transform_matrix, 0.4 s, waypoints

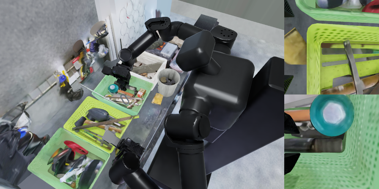R 467 -65 30, 10 -27 -96, 11 -95 29, 36. L 252 345 48, 35 0 -94, 0 -100 0, 97. Camera 28 504 998, 26 -48 -83, -88 -48 0
right matrix: 0.989 0.107 0.103 0.467 0.132 -0.953 -0.275 -0.065 0.069 0.285 -0.956 0.030; gripper: 0.036
left matrix: 0.936 0.003 0.352 0.252 0.005 -1.000 -0.003 0.345 0.352 0.004 -0.936 0.048; gripper: 0.097

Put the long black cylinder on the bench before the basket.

right matrix: 0.990 0.102 0.099 0.467 0.126 -0.951 -0.282 -0.070 0.066 0.291 -0.954 0.023; gripper: 0.029
left matrix: 0.935 0.003 0.353 0.252 0.004 -1.000 -0.001 0.345 0.353 0.002 -0.935 0.048
